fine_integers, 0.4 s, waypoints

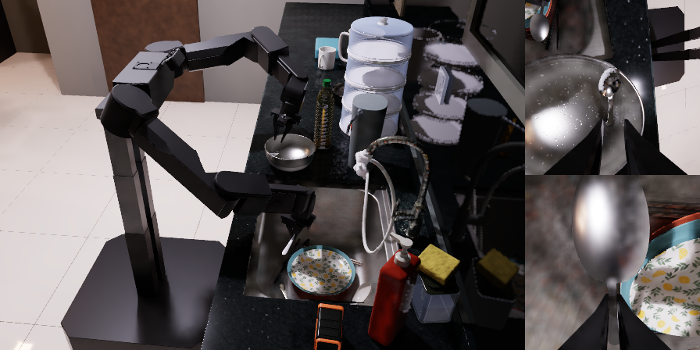R 498 -166 -132, -12 1 -99, 93 -34 -12, 8. L 423 61 112, -27 -18 -95, -96 18 23, 21. Camera 520 -1363 932, -9 82 -56, 99 11 0
49816,-16632,-13170,-25086,-17492,1387,784,42331,6135,11183,18294,-21414,-513,2055

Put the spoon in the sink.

49262,-16540,-18244,-25553,-17269,2279,0,42609,6178,10994,18386,-21281,-517,2087
